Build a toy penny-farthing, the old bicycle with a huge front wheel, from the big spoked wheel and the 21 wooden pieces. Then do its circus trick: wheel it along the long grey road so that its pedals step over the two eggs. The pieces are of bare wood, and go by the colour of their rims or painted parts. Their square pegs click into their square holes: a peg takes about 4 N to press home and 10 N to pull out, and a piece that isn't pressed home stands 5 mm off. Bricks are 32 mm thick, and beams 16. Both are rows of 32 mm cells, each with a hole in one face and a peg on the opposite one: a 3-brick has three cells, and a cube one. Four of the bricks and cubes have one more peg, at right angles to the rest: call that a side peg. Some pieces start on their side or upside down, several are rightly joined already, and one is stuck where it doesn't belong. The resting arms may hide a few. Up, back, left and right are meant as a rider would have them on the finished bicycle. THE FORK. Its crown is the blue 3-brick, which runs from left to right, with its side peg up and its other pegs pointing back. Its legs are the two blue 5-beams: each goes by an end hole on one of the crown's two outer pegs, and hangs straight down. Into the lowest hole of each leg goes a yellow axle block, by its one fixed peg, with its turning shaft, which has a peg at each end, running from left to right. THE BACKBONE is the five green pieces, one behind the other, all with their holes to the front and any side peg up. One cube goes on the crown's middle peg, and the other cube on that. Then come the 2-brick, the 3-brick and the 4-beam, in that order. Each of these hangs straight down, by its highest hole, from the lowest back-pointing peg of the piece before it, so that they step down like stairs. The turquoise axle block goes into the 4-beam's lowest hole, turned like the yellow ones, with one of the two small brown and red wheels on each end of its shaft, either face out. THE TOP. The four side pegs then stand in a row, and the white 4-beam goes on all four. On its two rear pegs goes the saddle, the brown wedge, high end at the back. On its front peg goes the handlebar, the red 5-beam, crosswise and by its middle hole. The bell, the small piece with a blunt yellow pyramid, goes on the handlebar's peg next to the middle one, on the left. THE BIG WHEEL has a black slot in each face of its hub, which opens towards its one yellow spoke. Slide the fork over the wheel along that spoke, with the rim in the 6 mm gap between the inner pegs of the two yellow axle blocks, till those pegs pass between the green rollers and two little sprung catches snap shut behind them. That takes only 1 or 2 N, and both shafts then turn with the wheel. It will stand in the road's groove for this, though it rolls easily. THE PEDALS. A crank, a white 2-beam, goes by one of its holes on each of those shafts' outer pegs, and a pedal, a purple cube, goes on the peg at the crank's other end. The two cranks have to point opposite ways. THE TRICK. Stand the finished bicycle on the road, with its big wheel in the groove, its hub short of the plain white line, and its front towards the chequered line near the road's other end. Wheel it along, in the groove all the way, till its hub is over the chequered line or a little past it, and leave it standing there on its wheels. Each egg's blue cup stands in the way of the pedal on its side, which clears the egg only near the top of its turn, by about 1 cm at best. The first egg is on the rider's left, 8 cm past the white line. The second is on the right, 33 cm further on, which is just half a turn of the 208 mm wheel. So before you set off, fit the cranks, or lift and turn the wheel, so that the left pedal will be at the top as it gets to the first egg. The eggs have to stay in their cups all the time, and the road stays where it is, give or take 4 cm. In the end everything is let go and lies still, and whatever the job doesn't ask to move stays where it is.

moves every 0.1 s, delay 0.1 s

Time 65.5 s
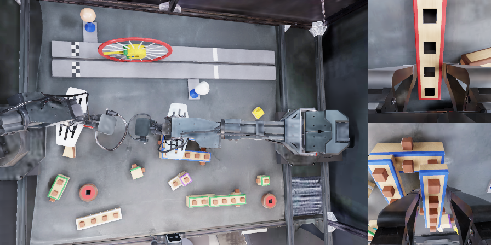C574 R552705258525597498510500600031 L474715269500600500518500598031

R499505500
R501506500
R501506500
R501508500
R502509500
R502510499
